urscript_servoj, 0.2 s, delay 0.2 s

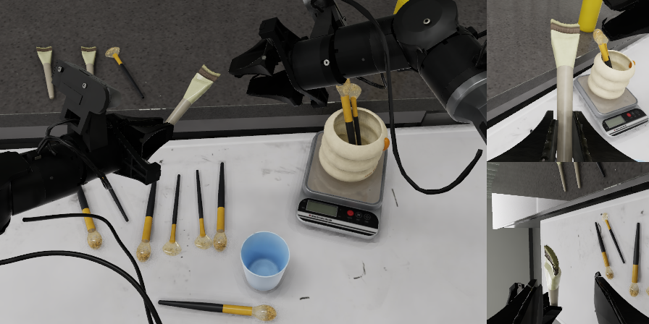R joints 12 110 -104 57 60 7, 441 -29 308, 32 81 -49, 1 -52 -85, 38. L joints -14 83 -57 -80 31 80, 386 86 271, 64 -66 -39, -68 -72 11, 11. Camera 8 -8 717, 59 -2 -81, -4 -100 0
servoj([0.2170, 1.9208, -1.8236, 0.9930, 1.0554, 0.1215]) # right
rq_move(159) # right
servoj([-0.2420, 1.4473, -0.9997, -1.3955, 0.5478, 1.4008]) # left
rq_move(228) # left

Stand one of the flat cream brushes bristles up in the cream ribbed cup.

servoj([0.2271, 1.9484, -1.8555, 1.0410, 1.1335, 0.1506]) # right
servoj([-0.2376, 1.4570, -0.9635, -1.5259, 0.6077, 1.4805]) # left
rq_move(255) # left
